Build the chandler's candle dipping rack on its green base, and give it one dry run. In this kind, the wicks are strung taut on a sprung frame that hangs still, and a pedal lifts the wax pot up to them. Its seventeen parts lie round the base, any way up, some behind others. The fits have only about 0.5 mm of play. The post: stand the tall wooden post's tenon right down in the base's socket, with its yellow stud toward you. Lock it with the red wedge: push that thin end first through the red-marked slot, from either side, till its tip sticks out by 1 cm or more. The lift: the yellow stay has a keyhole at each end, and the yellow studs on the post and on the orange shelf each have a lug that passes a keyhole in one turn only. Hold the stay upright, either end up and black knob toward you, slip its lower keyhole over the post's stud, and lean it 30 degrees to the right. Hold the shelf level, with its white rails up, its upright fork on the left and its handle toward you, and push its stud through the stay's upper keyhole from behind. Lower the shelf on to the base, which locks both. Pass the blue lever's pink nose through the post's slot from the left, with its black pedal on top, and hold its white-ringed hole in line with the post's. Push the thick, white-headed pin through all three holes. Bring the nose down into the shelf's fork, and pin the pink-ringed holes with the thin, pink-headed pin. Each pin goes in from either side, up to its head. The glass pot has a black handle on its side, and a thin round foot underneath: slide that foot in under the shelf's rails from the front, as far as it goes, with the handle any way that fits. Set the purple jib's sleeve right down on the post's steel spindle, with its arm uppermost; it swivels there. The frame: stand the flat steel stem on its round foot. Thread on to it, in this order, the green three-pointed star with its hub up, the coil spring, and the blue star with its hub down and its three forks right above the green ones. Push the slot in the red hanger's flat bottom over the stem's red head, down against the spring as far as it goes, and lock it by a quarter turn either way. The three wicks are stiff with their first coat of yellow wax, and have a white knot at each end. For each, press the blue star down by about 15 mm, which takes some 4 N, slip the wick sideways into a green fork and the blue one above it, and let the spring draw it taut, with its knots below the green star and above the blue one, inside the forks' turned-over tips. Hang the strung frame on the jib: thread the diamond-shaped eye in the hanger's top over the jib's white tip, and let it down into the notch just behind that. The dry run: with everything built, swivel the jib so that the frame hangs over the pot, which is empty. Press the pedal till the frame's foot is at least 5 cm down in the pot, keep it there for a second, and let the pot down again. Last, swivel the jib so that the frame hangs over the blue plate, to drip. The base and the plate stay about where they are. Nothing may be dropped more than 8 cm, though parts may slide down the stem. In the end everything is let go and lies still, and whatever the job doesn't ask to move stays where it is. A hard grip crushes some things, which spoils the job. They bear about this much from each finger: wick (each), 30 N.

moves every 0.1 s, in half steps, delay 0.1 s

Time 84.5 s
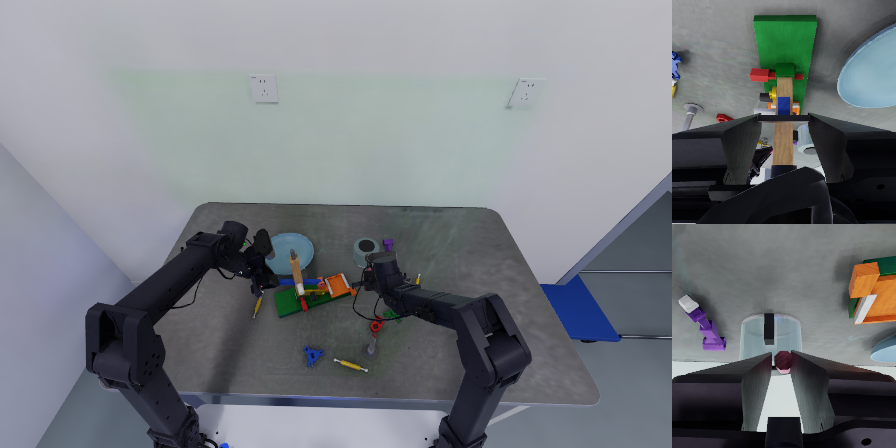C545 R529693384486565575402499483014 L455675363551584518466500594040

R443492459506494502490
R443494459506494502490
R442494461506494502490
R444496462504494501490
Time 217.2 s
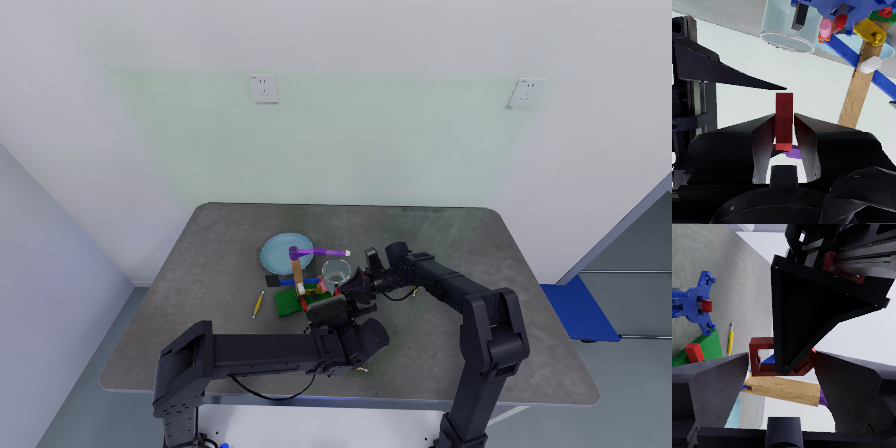C545 R502664348404524483477403491051 L504665349488526596404522482013

L504508501498502499487
L504506500
L504506500
L502506501
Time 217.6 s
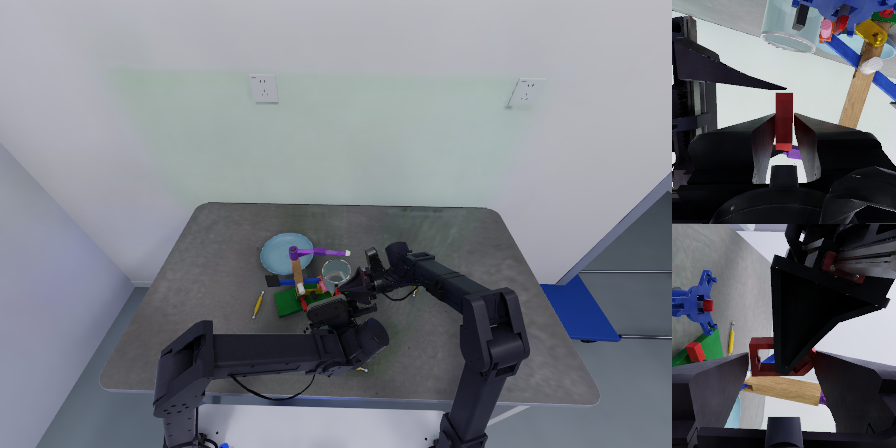C545 R502665348404524483477403491051 L504665350489526596404522483013

L502506501
L503504499
R498496499
R498496499
hold
hold
R498496499
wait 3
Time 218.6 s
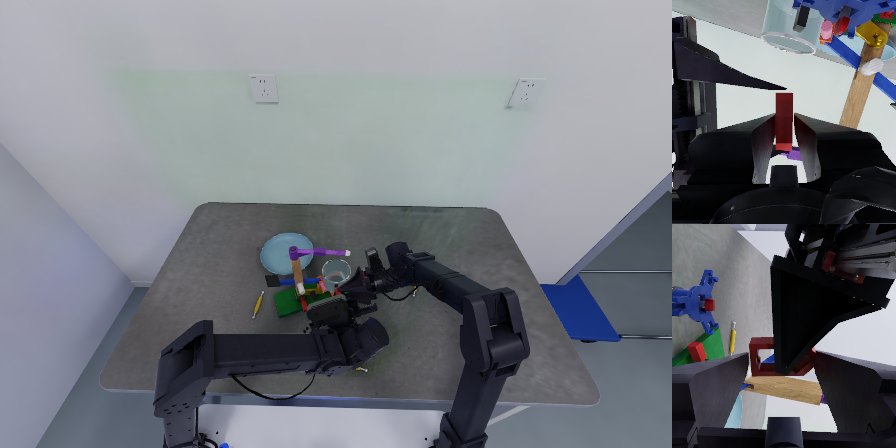C545 R502665349404525484477403491051 L504665350489526596404522483013

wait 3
R501498498501500503514
R500496500501500503514
R500496500501500503512
L500496500
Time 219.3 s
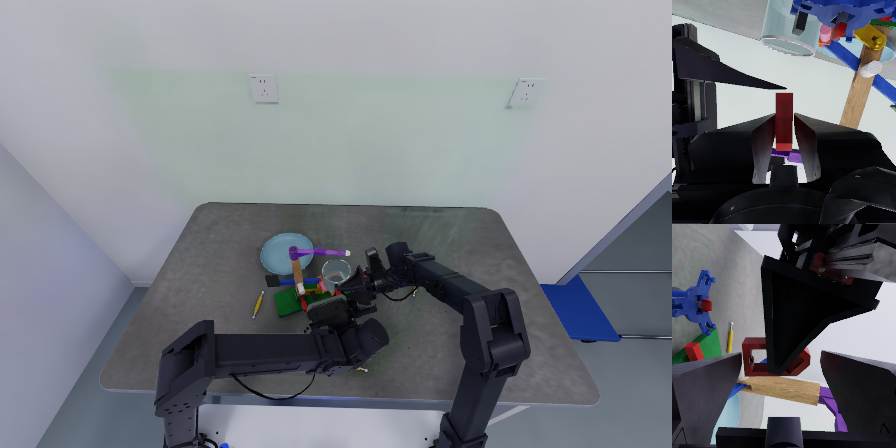C545 R502664348404523484478403491063 L504666350489527596404522483013

L500496500
L500496500
L500496500
L500496500
R502504501501500498500
R507502503
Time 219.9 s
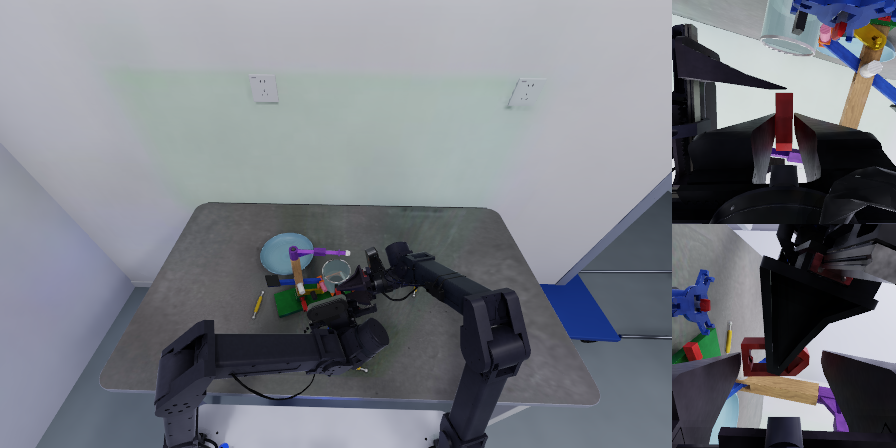C545 R502664348404523484478403491063 L504666350489527596404522483013

R512502502
R536496505
R558492509
R553498507511500498500 L488514487497504514490
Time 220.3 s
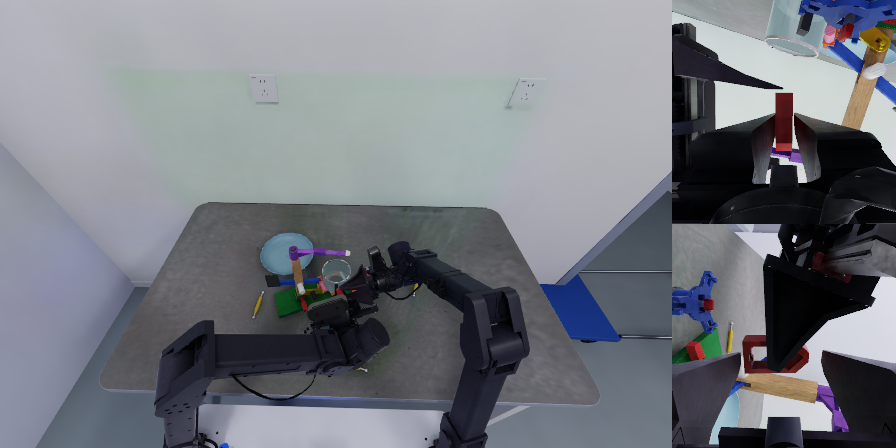C545 R505663349404523483479403491063 L505666349490527596404523484013

R534514496522496498500 L483524477493508523490
R511534487533492493500 L485524466492512527490
R507540488539492493500 L487522465495514526490
R504544489541492494500 L489524472497512520490
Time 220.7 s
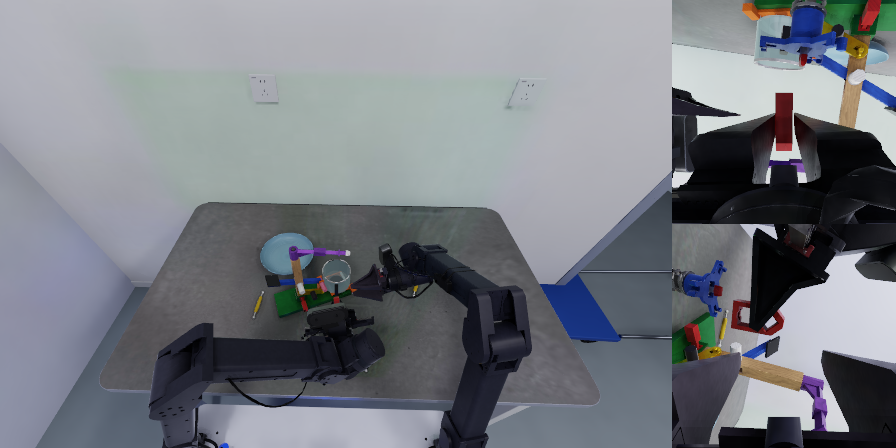C545 R510661349403521485483404479064 L503672346492531595401510488013

R504542491543492493500 L494524483499508515490
R504544491543492493500 L498508493
R504544491545492494500 L501496498
R504544491545492494465 L502492501
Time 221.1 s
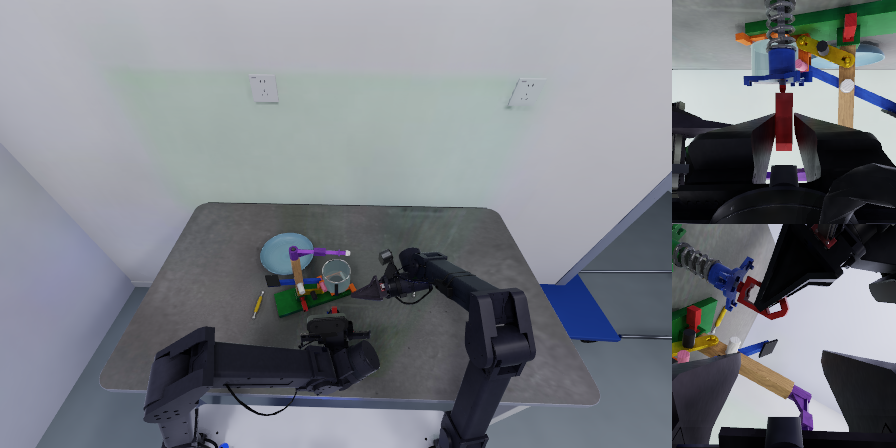C545 R510666347403522487487414451064 L501678341494534594400497495013

R503544493543494493465 L502490501
R501542492543494493477 L502490501
R501544492543494493495 L502492501
R503544493543494493500 L501492503
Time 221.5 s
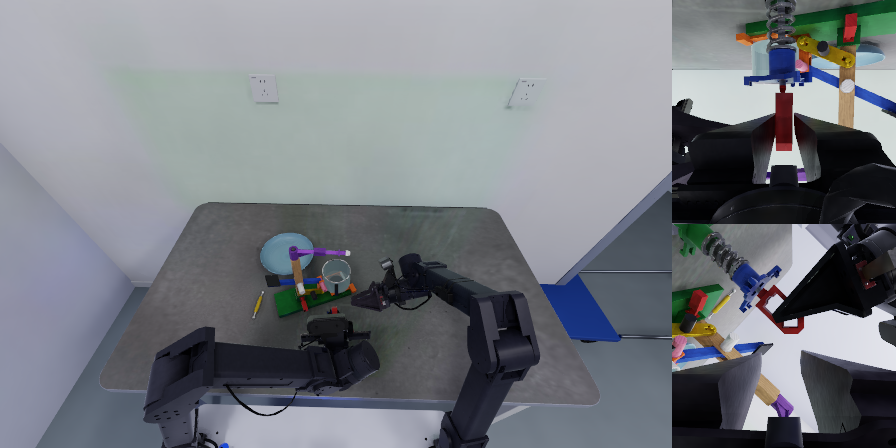C545 R510670345403522489491427432030 L501678341494534594400497495013

R503544493543494493500 L499492502
R503542493544494491500 L499494502
R503542493546494492500 L499496502
R502542494543494493500
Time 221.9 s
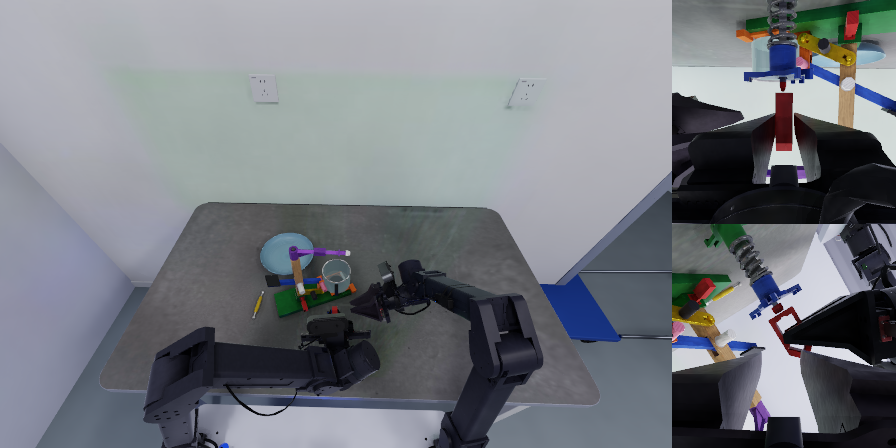C545 R510674343403523491497451413030 L501677341494533594400498494013

R502544494543494493500
R502542494541496494500
R504538495535498492500
R503534497529498492500
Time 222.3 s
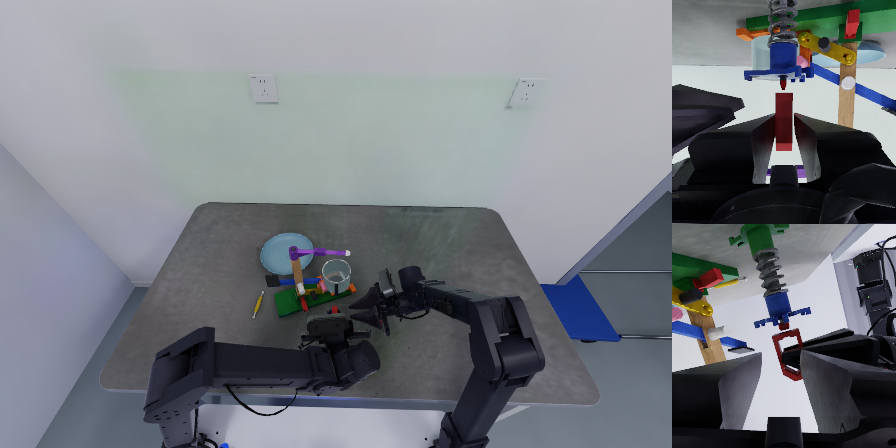C545 R509679341403522493501476403030 L501677341494532594400498494013

R503534499526498493500
R503536497526498493500
R501536496526498493500
R503530497516500491500
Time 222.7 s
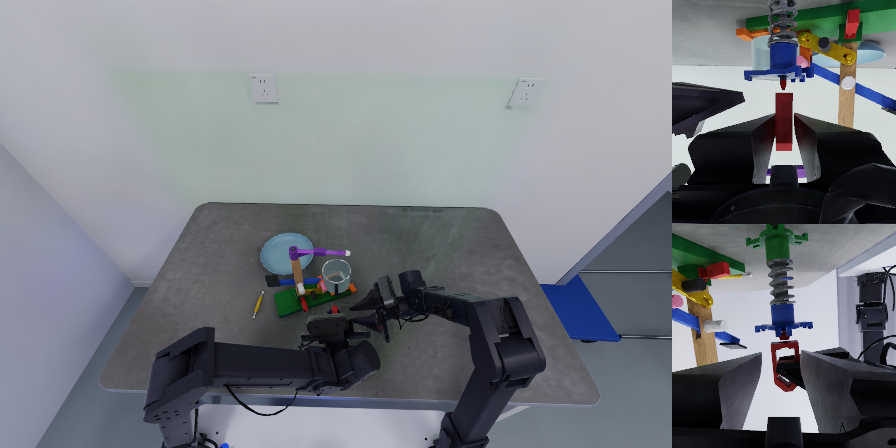C545 R509681340402521495504494400030 L501677341494532594400498494013

R504524500506502489500
R504522501500504489500
R504522501497504490500
R504522501495504490500
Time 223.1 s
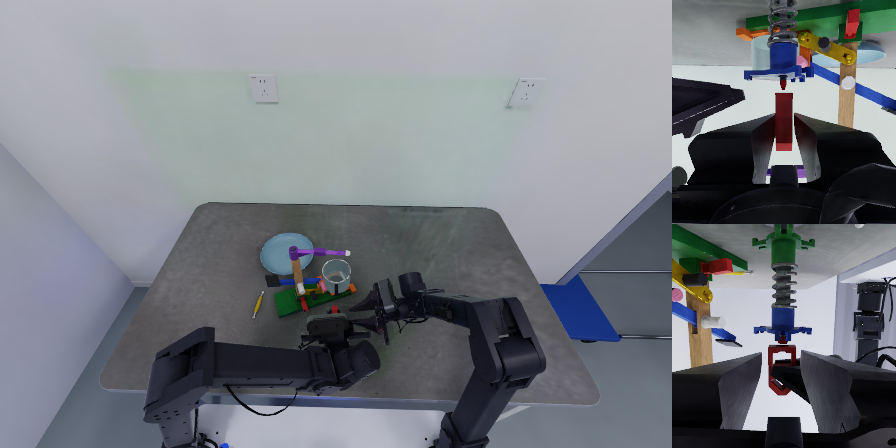C545 R509682339402521495505501400030 L501677341494532594400498494013

R504522500495504490500
R504518500495502492500
R503512499496502494500
R502506501
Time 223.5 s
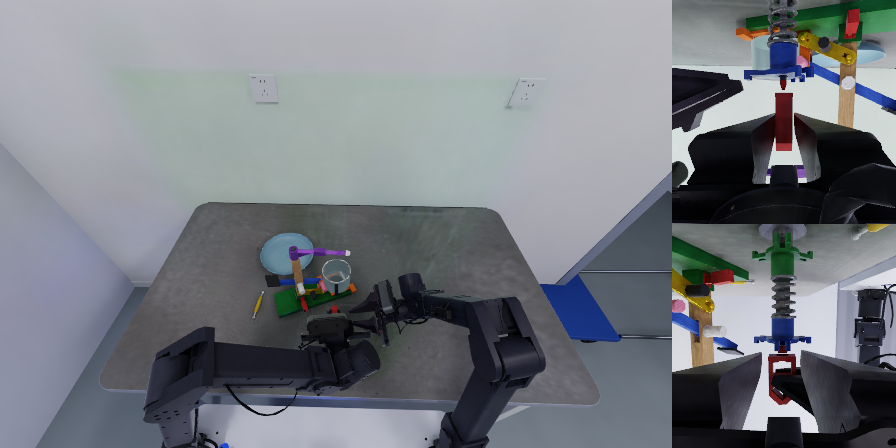C545 R510684339403524496504500400030 L501677341494532594400498494013

hold
hold
hold
R489500500
R483502500
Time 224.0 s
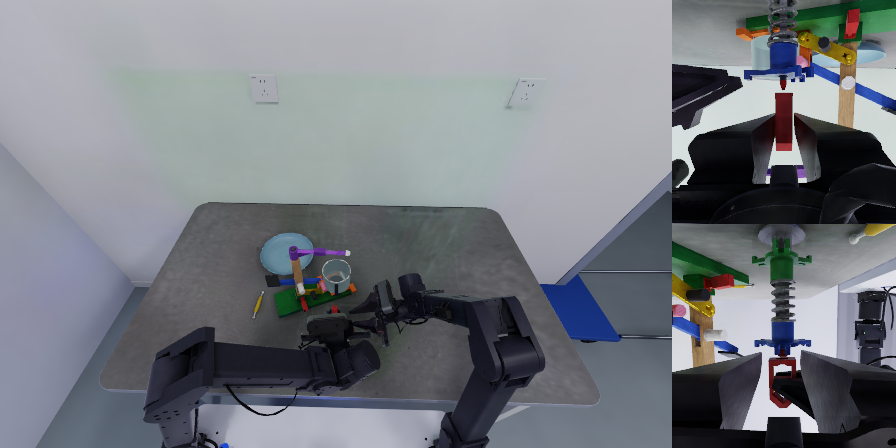C545 R510685339403526496504499400030 L501677341494532594400498494013

R481504499
R485504501
R487504501
R487504501
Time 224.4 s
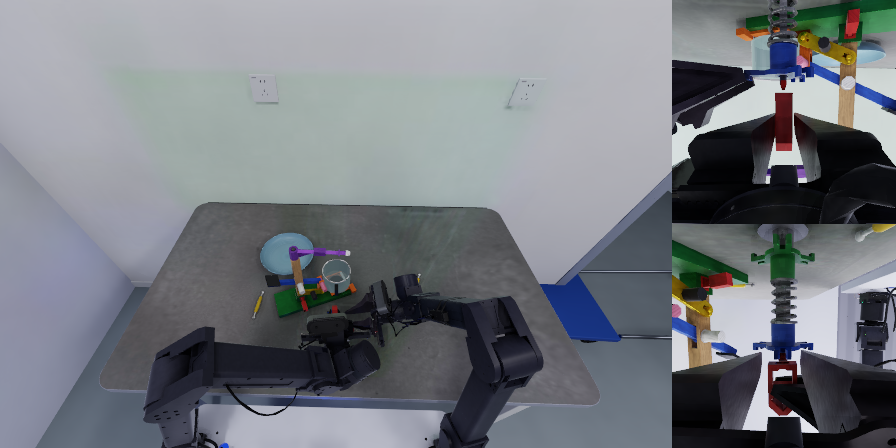C545 R506685339403526496504500400030 L501677341494532594400498494013

R485506501
R487506499
R494504500500500500471
R497502501500500500471
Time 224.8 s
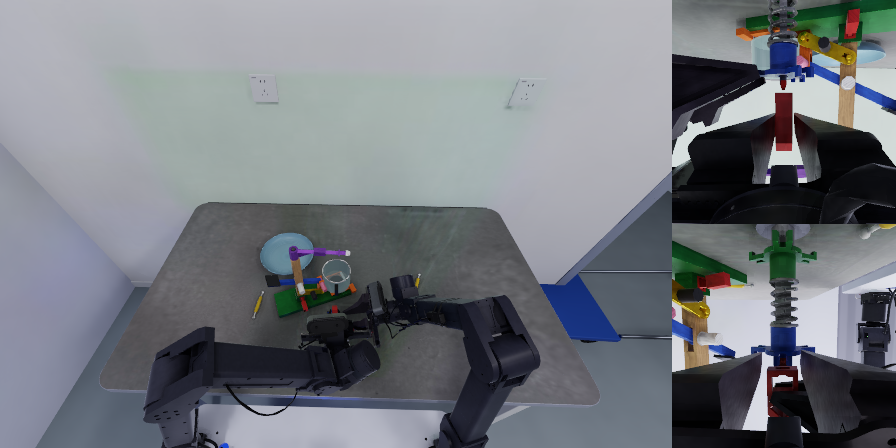C545 R504686339403526496504500400023 L501677341494532594400498494014

R500504500500500500484
R500502500500500500488
R500502500500500500488
R500502500498500499488
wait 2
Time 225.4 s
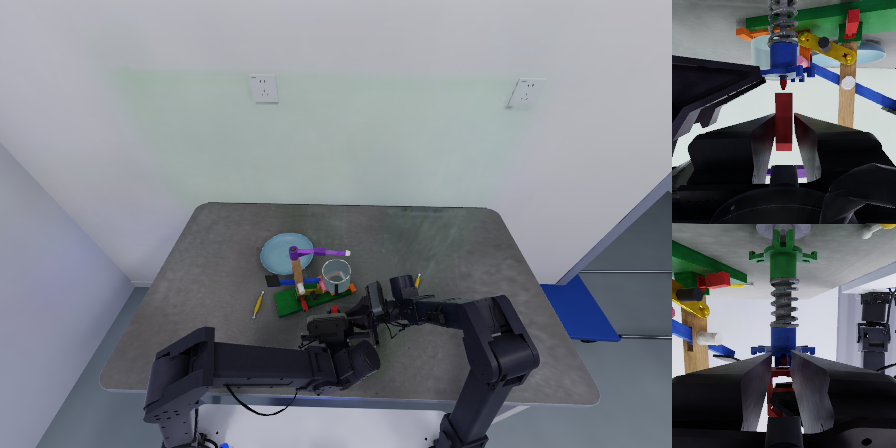C545 R504686339403525496504500400014 L501677341494532594400498494014

hold
hold
R500506500
R500508500 L501502498498502499490
R502510501
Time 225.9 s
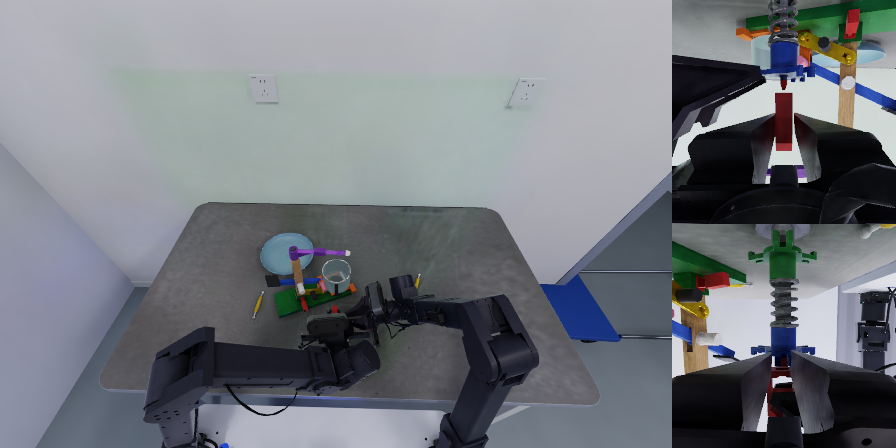C545 R504686339403525496504499400014 L501677341494532594400498494014

R502512501
R500510500 L503506499
R500508500 L503510499
R502506501 L503512499
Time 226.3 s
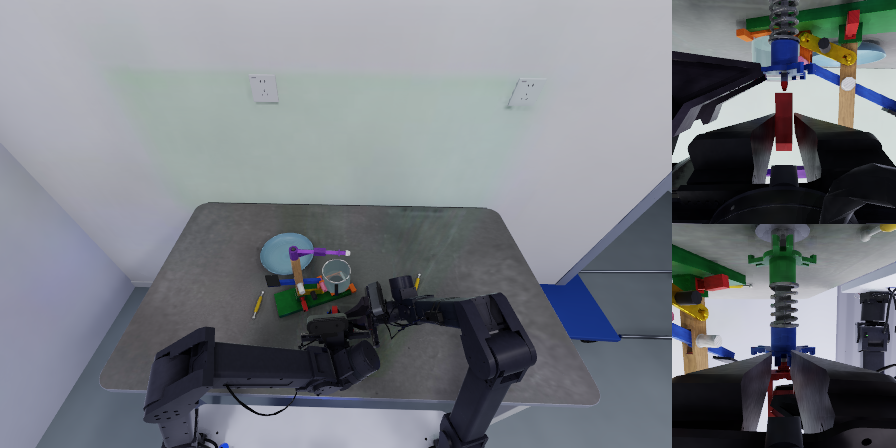C545 R504687339403525495505499400014 L501677341494533594400498494014

R502506501 L501514498
R502506501 L501512498
R502506501 L503508499
R500506500 L503506499
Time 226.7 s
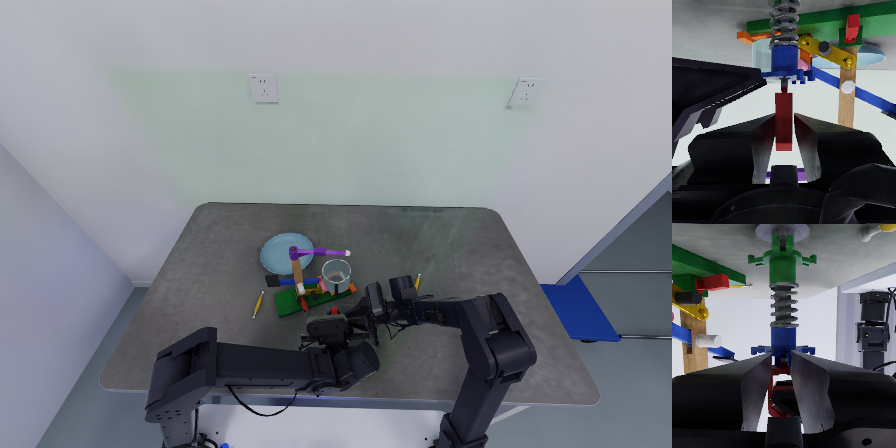C545 R504687339403525495505499400014 L501678341494532594400499494014

R500506500 L503506499
L503506499
L503504499
L503504499
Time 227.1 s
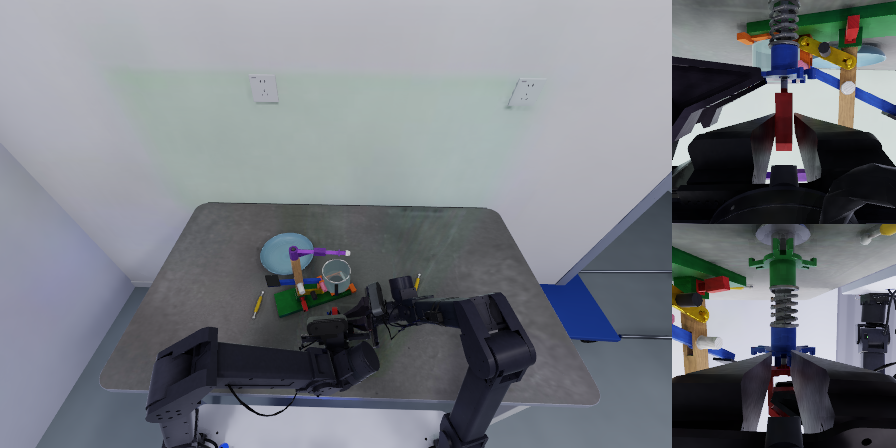C545 R504687339403525496504499400014 L501678341494533594400499494014

hold
hold
L500506500
L500512500
L500512500
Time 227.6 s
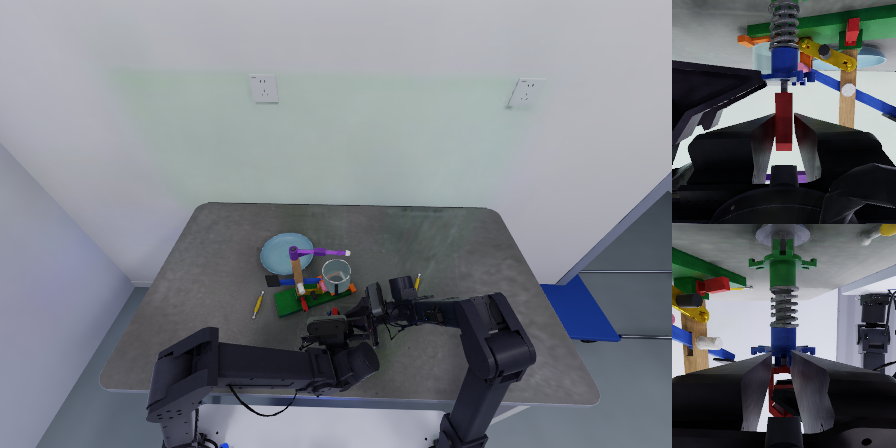C545 R504687339403525496504499400014 L501679341495533594400498495014

L498510499
L498508499
L499508502
L499506502
